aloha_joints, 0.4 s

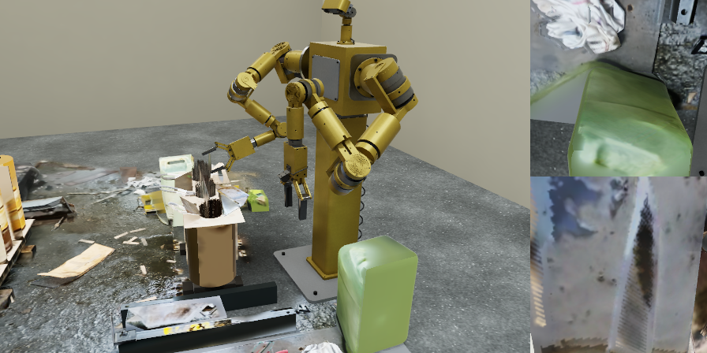R joints -28 104 -55 -96 24 120 -95, 461 -295 493, 94 -6 -33, -30 31 -90, 77. L joints 37 53 -62 -111 -70 135 -66, 359 476 558, -2 1 -100, 1 -100 -1, 91. Camera 896 1678 1161, -32 -88 -34, -94 34 0
[0.641, 0.931, -1.085, -1.929, -1.217, 2.351, -1.145, 1.00, -0.497, 1.810, -0.960, -1.679, 0.420, 2.093, -1.650, 0.84]

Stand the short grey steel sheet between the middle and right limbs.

[0.643, 0.934, -1.083, -1.931, -1.216, 2.350, -1.150, 1.00, -0.511, 1.752, -0.986, -1.596, 0.339, 1.998, -1.719, 0.69]
